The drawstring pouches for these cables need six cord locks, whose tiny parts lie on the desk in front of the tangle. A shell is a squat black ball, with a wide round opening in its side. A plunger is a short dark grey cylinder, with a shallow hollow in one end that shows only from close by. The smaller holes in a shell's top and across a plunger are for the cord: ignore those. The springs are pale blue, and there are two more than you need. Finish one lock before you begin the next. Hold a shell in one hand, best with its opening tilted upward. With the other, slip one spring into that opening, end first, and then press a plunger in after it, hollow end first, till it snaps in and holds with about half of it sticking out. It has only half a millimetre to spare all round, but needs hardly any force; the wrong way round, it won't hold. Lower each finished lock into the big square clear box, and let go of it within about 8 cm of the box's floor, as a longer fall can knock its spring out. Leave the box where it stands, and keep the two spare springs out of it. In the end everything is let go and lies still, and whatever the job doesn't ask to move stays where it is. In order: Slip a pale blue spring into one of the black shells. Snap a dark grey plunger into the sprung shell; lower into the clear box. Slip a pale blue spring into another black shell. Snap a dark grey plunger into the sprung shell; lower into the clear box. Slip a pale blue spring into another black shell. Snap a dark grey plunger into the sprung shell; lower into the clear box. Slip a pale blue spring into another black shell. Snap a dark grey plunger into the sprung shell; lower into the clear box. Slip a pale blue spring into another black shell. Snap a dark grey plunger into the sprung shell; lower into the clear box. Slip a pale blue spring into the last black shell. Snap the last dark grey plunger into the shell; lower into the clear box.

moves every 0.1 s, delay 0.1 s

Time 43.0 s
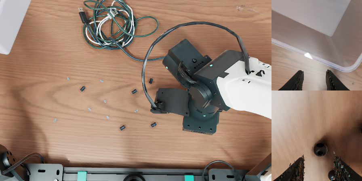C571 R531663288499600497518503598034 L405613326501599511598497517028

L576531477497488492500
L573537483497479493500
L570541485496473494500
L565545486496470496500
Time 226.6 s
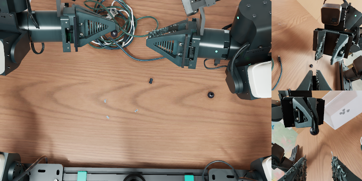C571 R502625317401505516515566574031 L481616322598517510519433428006

R527522501480522487500 L445482540508465522500
R528526501479523485500 L441483542508463527500
R528528500480522482500 L437485542505462531500
R529530499480522480500 L434486541504462533500
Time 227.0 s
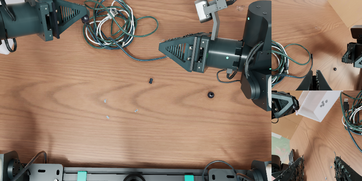C571 R509630315408524531537580548035 L467615330583538540555440442006

R531530499480521476500 L427486540501463535500
R533526501480521473500 L421487539499463536500
R536524502481520468500 L413487540496464536500
R539526500480519465500 L408491539492464534500
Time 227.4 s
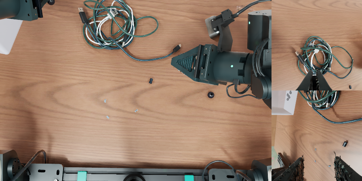C571 R518639310424555535562578512035 L450613339548564560588463469006

R541529496479516462500 L405495537488467529500
R541531493478513460500 L405494536487470524500
R540534491479511461500 L407495536488474516500
R539534490481509462500 L410497534488477510500
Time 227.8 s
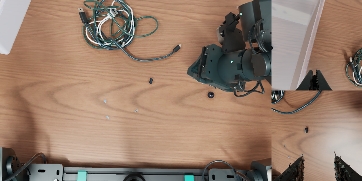C571 R529646306454586524585550484035 L426614351509583555599487503006

R536533490484506466500 L415503532488479504500
R533532490485504469500 L421508532488481501500
R528531491488503475500 L433516529489485499500
R522530492491502480500 L443522526490487498500
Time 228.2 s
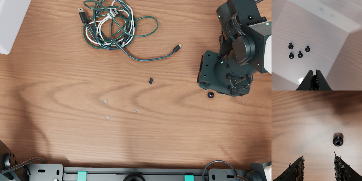C571 R537655302483598508595519474035 L401618362496592539597494525006

R516524493494502486500 L460531521491490498500
R511520494496501490500 L472538518492493498500
R509514493497501493500 L483546513492495497500
R508512490496501494500 L486550511492496497500
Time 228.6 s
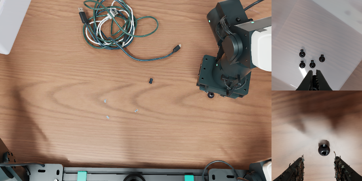C571 R541660303493600504596508472035 L391631369496597525595495532006

R507511489495501495500 L487547509493496497500
R507511489495501496500 L487543508495496498500
R507511489495500496500 L488533507497496499500
R506511489495500496500 L488525508499496500500
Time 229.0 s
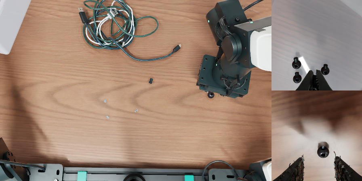C571 R541660303495600504596506472035 L390648371501599514594495533006

R506509490496500496500 L488516509501496501500
R504506493497500498500 L488510508501496501500
R502503496 L488504507502496501500
R501501498 L489501506502496501500
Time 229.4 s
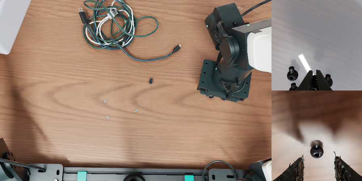C571 R542662301497600501596503472035 L390654372501599512594495533006

L489500505502496501500
L489500505502496501500
L490501504502496501500
L490501504501496501500
